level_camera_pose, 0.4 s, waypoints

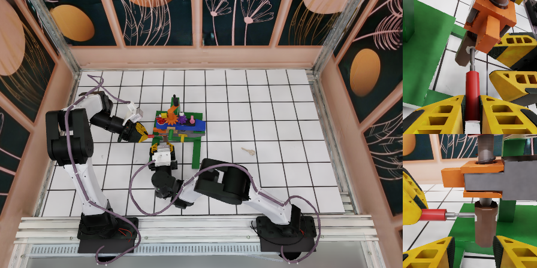R -139 876 447, -11 1 99, 99 4 11, 34. L -205 861 481, 86 50 -12, 10 -40 -91, 11. Camera 967, 1 87 49, 100 -1 0
R465719362489501599599504511034 L449715370586550488510460409011

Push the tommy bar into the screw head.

R467721360490502599599502510035 L448717370584552487510460409000
